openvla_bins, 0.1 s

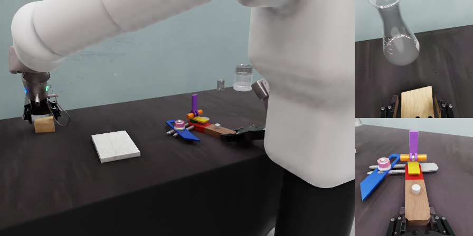R 153 50 909, -66 10 74, 71 -23 67, 42. L -422 3 982, -24 51 82, 93 -13 35, 67. Camera 366, 0 -94 -34

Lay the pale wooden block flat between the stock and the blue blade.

128 128 128 128 128 128 0 128 128 128 128 128 128 94
